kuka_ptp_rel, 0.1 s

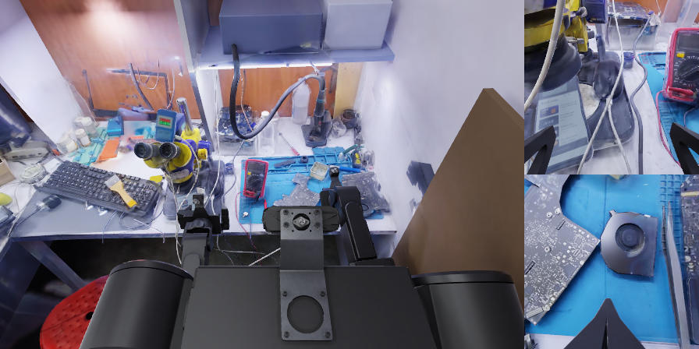R joints -19 2 7 -85 -5 -3 74, 507 -165 41, 49 6 -87, 8 -100 -3, 0. L joints -4 -4 2 106 4 1 -31, 448 232 107, 95 2 -32, 2 -100 0, 99. Camera -126 40 865, 69 2 -73, 1 -100 -2

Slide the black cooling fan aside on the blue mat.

R: PTP_REL {A1 -0.03, A2 0.01, A3 0.03, A4 0.04, A5 -0.09, A6 -0.03, A7 -0.01}
